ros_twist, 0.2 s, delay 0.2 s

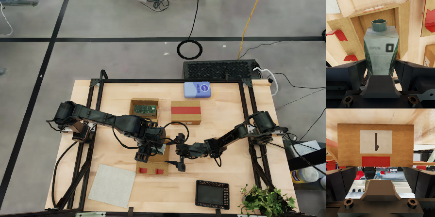R -87 16 74, 3 93 -37, -100 3 -1, 80. L -73 92 154, -6 -23 -97, 97 -24 -1, 49. Camera -290 16 1059, 41 2 -91, 1 -100 -2

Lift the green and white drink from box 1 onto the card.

right_twist: {linear: {x: 0.000, y: 0.000, z: 0.000}, angular: {x: 0.00, y: 0.00, z: 0.00}}
right_gripper: {position: 0.080}
left_twist: {linear: {x: -0.124, y: 0.121, z: -0.003}, angular: {x: 0.00, y: 0.00, z: 0.00}}
left_gripper: {position: 0.006}
